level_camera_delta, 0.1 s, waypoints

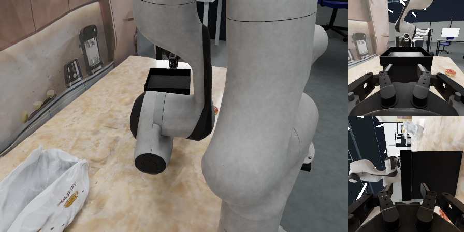R -5 468 1074, -4 7 -100, 2 100 7, 59. L -30 468 806, 7 8 99, 100 0 -7, 53. Camera 631, 0 55 84, 100 0 0

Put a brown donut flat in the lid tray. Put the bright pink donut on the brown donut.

R524504507517497495513 L496499480482503499520
